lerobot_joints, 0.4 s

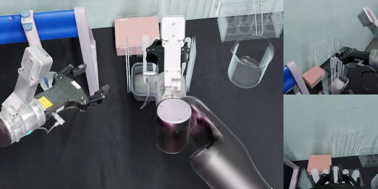R joints 41 12 -42 -89 52 32 -56, 636 -65 230, 94 -3 -34, -4 -100 -1, 8. L joints -51 56 56 -105 -65 25 -9, 529 92 251, 63 -68 -37, -74 -68 0, 59. Camera 85 10 1064, 45 -2 -89, -4 -100 0
{"right_j1.pos": 40.7, "right_j2.pos": 12.4, "right_j3.pos": -42.1, "right_j4.pos": -88.9, "right_j5.pos": 52.2, "right_j6.pos": 31.9, "right_j7.pos": -55.7, "right_grip.pos": 12, "left_j1.pos": -51.1, "left_j2.pos": 55.6, "left_j3.pos": 55.6, "left_j4.pos": -104.8, "left_j5.pos": -65.4, "left_j6.pos": 24.5, "left_j7.pos": -8.6, "left_grip.pos": 85}

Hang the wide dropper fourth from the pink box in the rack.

{"right_j1.pos": 40.6, "right_j2.pos": 12.3, "right_j3.pos": -42.2, "right_j4.pos": -88.5, "right_j5.pos": 52.1, "right_j6.pos": 31.8, "right_j7.pos": -55.8, "right_grip.pos": 34, "left_j1.pos": -51.1, "left_j2.pos": 55.6, "left_j3.pos": 55.6, "left_j4.pos": -104.8, "left_j5.pos": -65.4, "left_j6.pos": 24.5, "left_j7.pos": -8.6, "left_grip.pos": 87}
